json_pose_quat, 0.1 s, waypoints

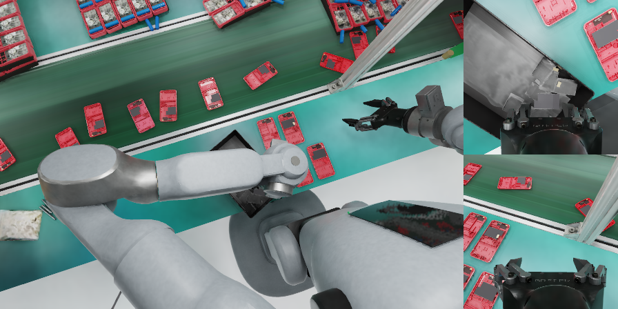R 322 -252 111, 54 20 -82, 34 -94 -1, 90. L 178 97 36, -10 4 -99, -48 -88 1, 55. Camera 179 201 805, 18 -6 -98, -30 -95 0
{"right": {"position": [0.322, -0.252, 0.111], "rotation": [0.056, -0.940, -0.163, -0.294], "gripper": 0.090}, "left": {"position": [0.178, 0.097, 0.036], "rotation": [0.009, -0.967, 0.247, 0.054], "gripper": 0.055}}

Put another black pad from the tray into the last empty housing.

{"right": {"position": [0.322, -0.251, 0.111]}, "left": {"position": [0.179, 0.096, 0.031], "rotation": [0.015, -0.966, 0.251, 0.061], "gripper": 0.056}}
